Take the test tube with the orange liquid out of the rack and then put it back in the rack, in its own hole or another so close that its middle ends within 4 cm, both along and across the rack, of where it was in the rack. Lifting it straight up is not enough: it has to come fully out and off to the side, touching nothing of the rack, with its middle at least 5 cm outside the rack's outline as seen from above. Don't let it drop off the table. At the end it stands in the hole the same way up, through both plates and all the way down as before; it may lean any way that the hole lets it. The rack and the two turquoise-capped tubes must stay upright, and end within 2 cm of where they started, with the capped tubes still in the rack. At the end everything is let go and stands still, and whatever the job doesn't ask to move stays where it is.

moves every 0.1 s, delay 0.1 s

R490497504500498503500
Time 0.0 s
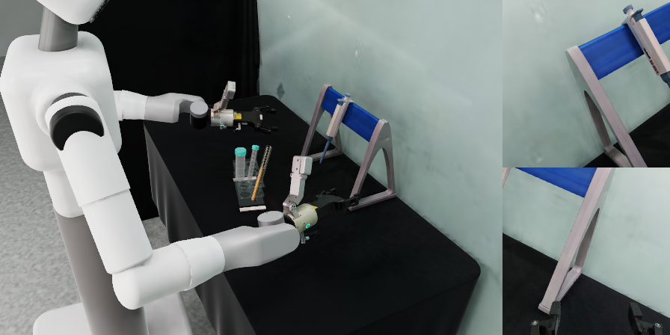C533 R561667474575508565564467430070e449643382 L523666578599510507503540408069e380642566

R480493507499496507500
R465487513499494511500
R454483517499492514500
R448481521499490515500
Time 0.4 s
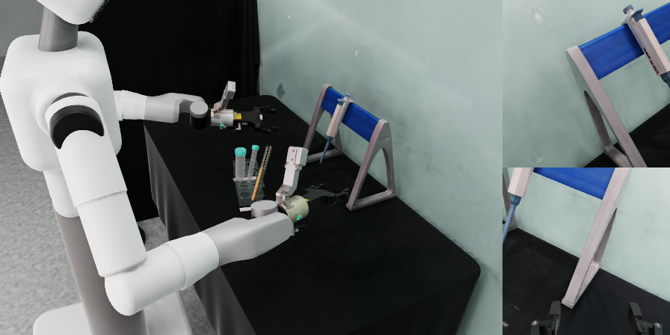C533 R551665477570518569572476434070e447641378 L523666578599510507503540408069e380642566

R450481520499490515500
R450482521499491515500
R451483522499491515500
R450483524499490515500
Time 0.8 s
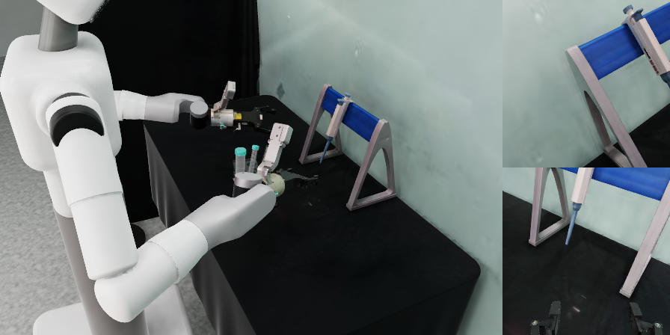C533 R531659486554535577583493445070e446638373 L523666578599510507503540408069e380642566

R452483524499491515500
R458483523500492513500
R463485521500493511500
R475489515500495508500
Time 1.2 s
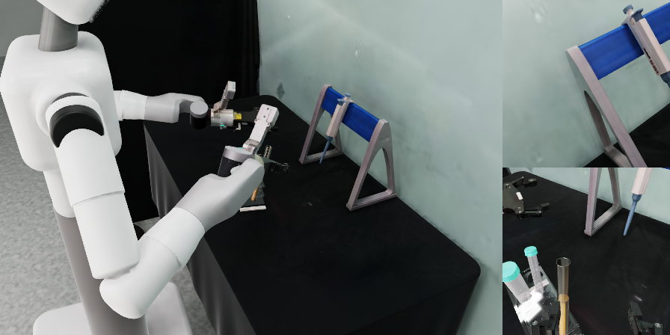C533 R512655495535546581589512455070e447639375 L523666578599510507503540408069e380642566

R482491512500496505500
R492496506
R497497503
R499499501
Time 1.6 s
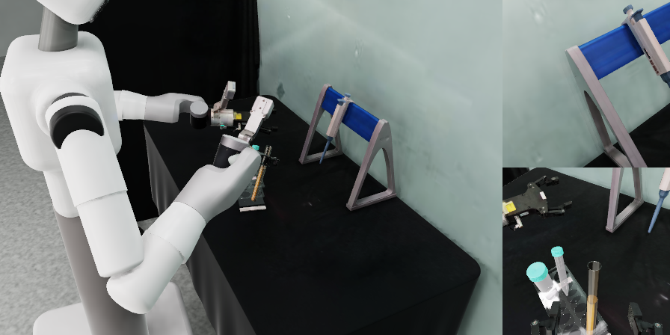C533 R506653498528549583590517459070e448641379 L523666578599510507503540408069e380642566

R499499501
R499499501
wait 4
R502504507501500500494
R505509513501500500494
R508515519500501501487
R510516523500501501490
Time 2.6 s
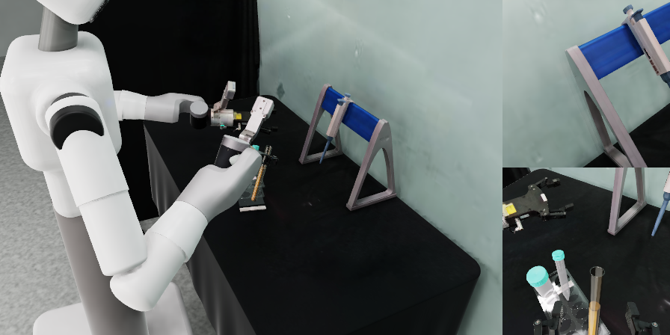C533 R507654502528548583590517459064e449642381 L523666578599510507503540408069e380642566

R509514522501500500485
R509513518501500500489
R506510512500500501485
R504507508500500500490
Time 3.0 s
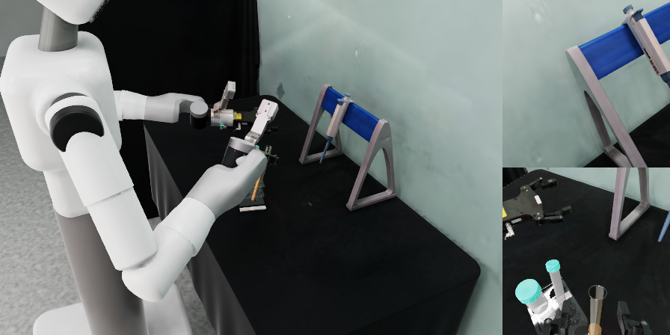C533 R510659510528547584590518459046e452644388 L523666578599510507503540408069e380642566

R503504505500500500491
R502503503500500500495
R502502501
R502502500
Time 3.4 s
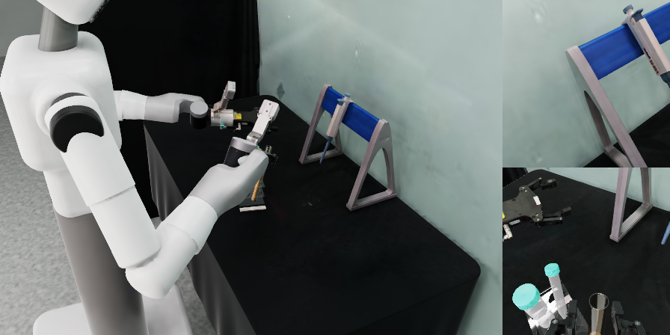C533 R510660512528547584590518460036e453645390 L523666578599510507503540408069e380642566

R502502500
R501502499
R501502499
hold
R501502499
hold
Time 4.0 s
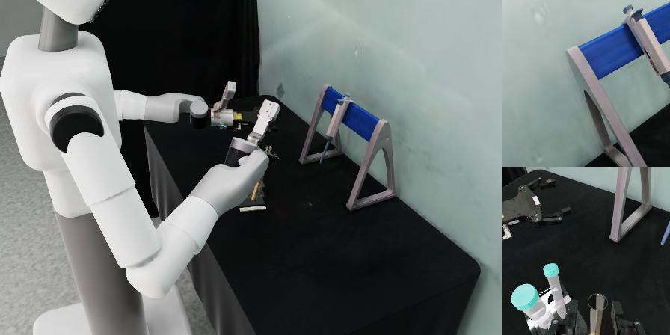C533 R511661512528547584590518460036e453645390 L523666578599510507503540408069e380642566

hold
hold
R500500500500500500476
R501500499500500500476
R501500499500500500484
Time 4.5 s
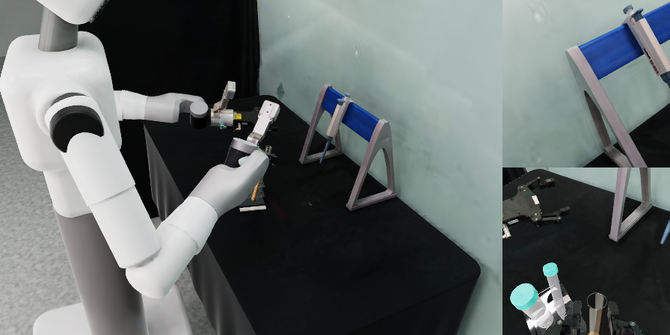C533 R511661512528547584590518460023e453645390 L523666578599510507503540408069e380642566

R501500500500501500494
R498495498502501497494
R495489497504500493494
R491478495506500488504
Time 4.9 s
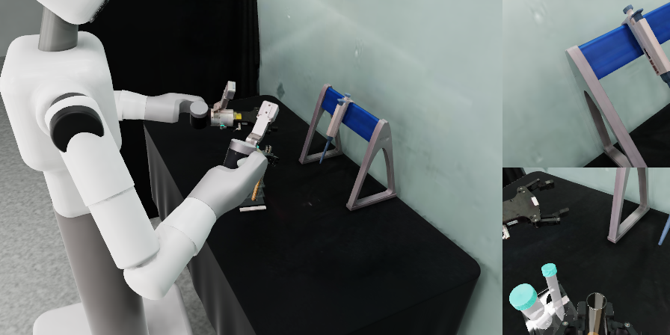C533 R511659511531544584590515459018e451644387 L523666578599510507503540408069e380642566

R487471495508499486500
R484466494508499488500
R485463493507500490500
R492461493504500493500
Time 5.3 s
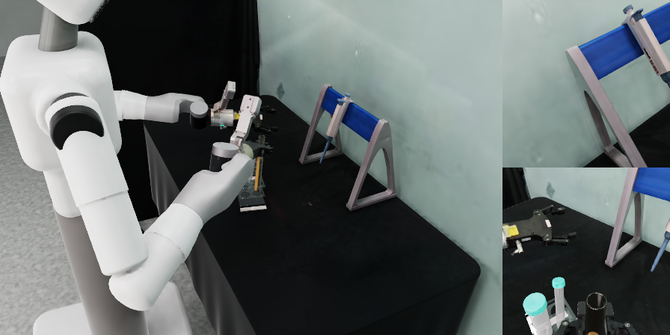C533 R507649509537530588592504460018e448643381 L523666578599510507503540408069e380642566

R496463493502499496500
R507470480
R514477467
R520488455
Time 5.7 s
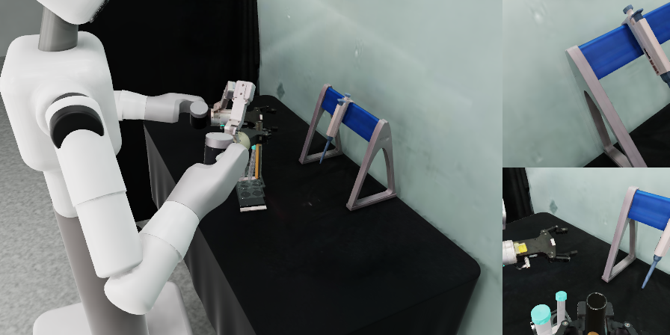C533 R508636501537526589592501461018e446638374 L523666578599510507503540408069e380642566

R521492451
R517497459
R514501469
R506501485
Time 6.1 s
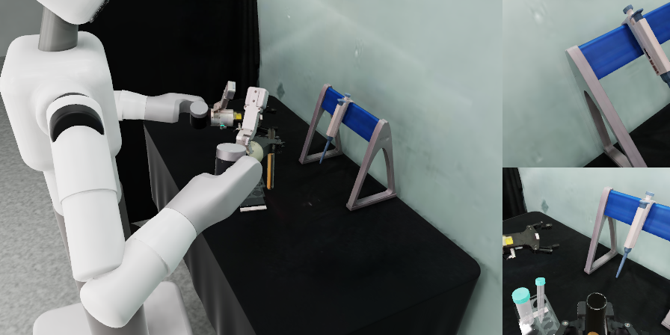C533 R514634485537526589592500461018e443630364 L523666578599510507503540408069e380642566

R503500495
hold
hold
R497498508
R494498515
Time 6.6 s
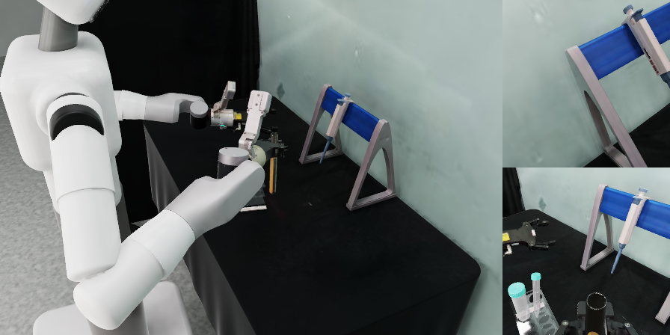C533 R515635484538526589592500461018e443629363 L523666578599510507503540408069e380642566

R485497532
R481497543
R477496548
R479498546
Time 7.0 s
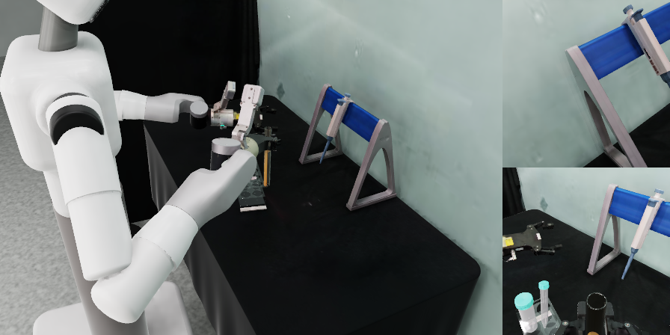C533 R510636496539527588591500460018e446635370 L523666578599510507503540408069e380642566

R484504534
R489511522
R496520510
R498525504
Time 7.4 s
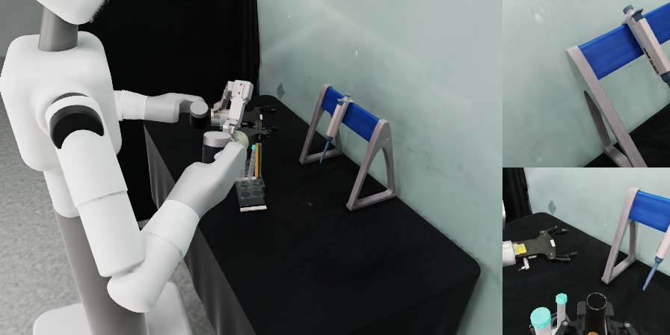C533 R505639508538526589592500461018e448641379 L523666578599510507503540408069e380642566

R500531501499500502500
R501532502498500504500
R504529504497500506500
R507527505495500508500
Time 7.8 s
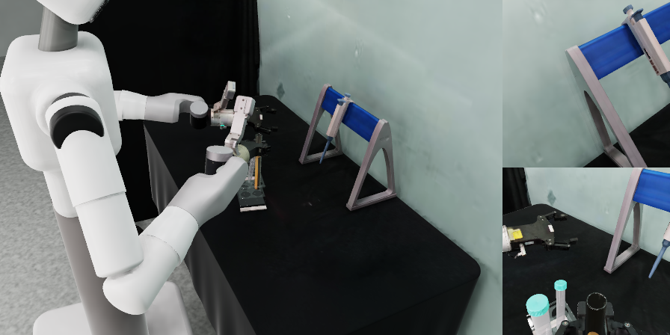C533 R506650509537529588592502461018e446642380 L523666578599510507503540408069e380642566

R509520506495500509500
R509515507495500510500
R507509506496500508500
R506504504497500505500
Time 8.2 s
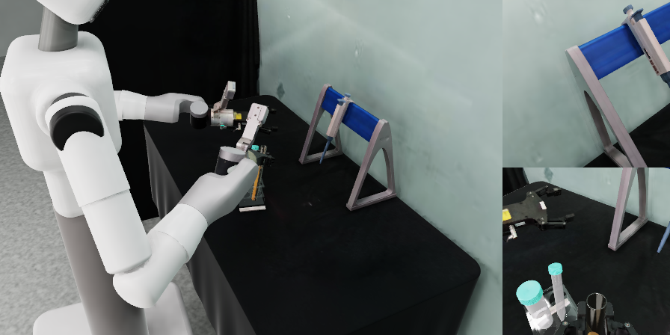C533 R509660511532541585591513460018e449644385 L523666578599510507503540408069e380642566

R504501502
R502500501
hold
hold
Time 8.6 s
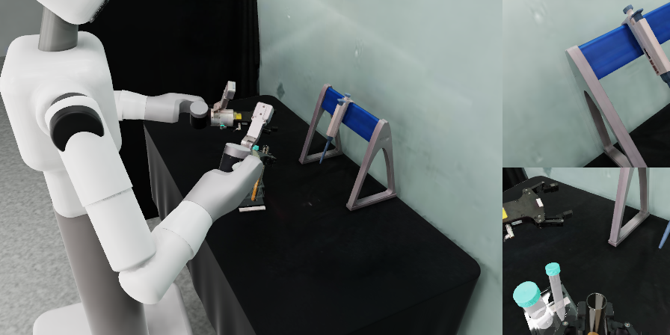C533 R509660511531543585590514460018e451644386 L523666578599510507503540408069e380642566

R501500500500500500517
R500500500500500500517
R500499500500500499513
hold
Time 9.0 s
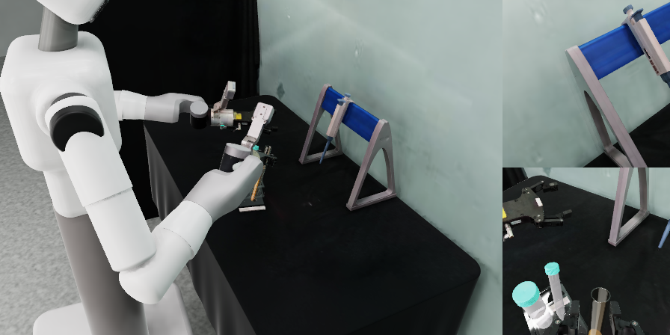C533 R510660511531543585590514460032e451644386 L523666578599510507503540408069e380642566

hold
hold
hold
R497496494500500500516
R495494488500500500516
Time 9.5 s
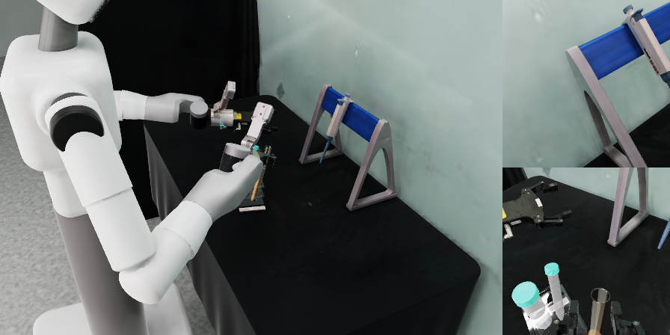C533 R509660511531543585591514460036e450644385 L523666578599510507503540408069e380642566

R492490477500500500523
R489487469500500500515
R490487469500500500516
R490488472500500501509
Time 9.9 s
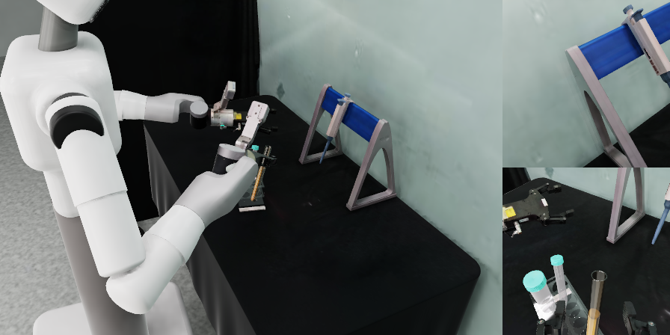C533 R506655502531542585591514460062e447640378 L523666578599510507503540408069e380642566

R493492480500500500506
R496495487
R498498494
R499499498
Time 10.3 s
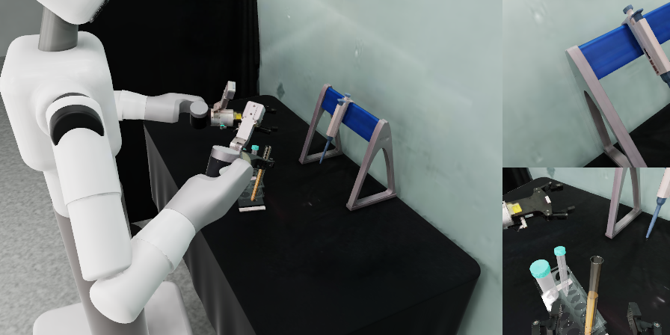C533 R504652495531542585591513460069e444637371 L523666578599510507503540408069e380642566

hold
hold
hold
hold
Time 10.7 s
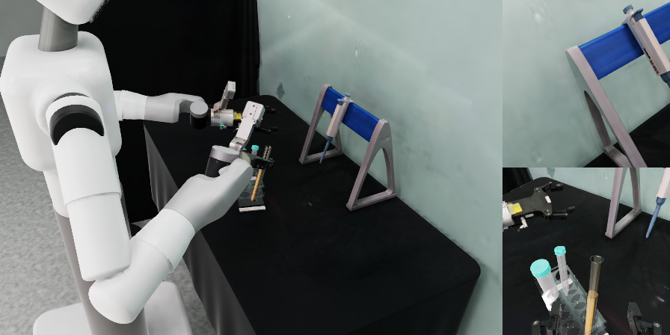C533 R503652495531542585591513460069e444636370 L523666578599510507503540408069e380642566

hold
hold
hold
hold
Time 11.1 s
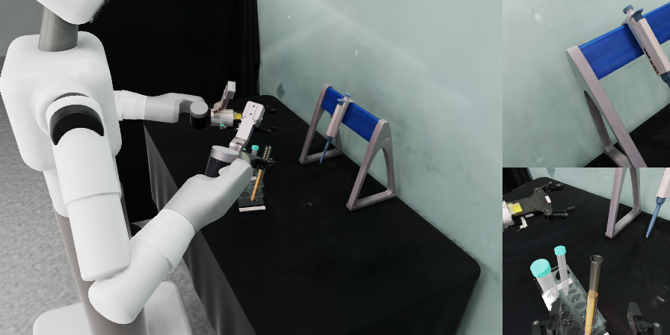C533 R503652495531542585591514460069e444636370 L523666578599510507503540408069e380642566

hold
hold
hold
hold
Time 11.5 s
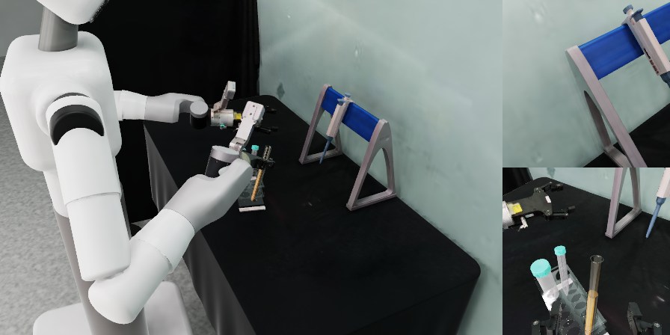C533 R503652495531542585591514460069e444636370 L523666578599510507503540408069e380642566

done
